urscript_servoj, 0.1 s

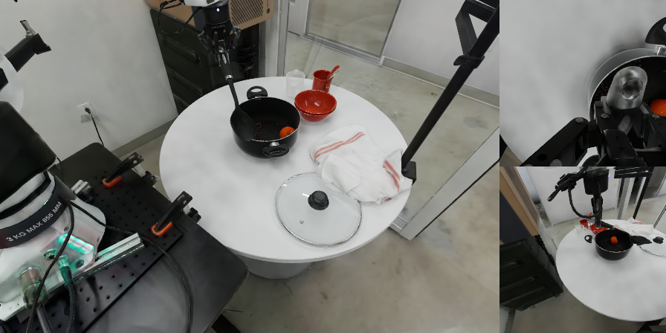R joints 45 32 -35 -110 18 133 124, 604 121 278, -2 -6 -100, 84 -55 2, 23. Camera 73 -434 650, 49 43 -76, 63 -78 -4
servoj([0.7805, 0.5543, -0.6048, -1.9229, 0.3215, 2.3250, 2.1722])
rq_move(187)

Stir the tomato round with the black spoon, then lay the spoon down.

servoj([0.8502, 0.5666, -0.6207, -1.9995, 0.2415, 2.3102, 2.2362])
rq_move(255)
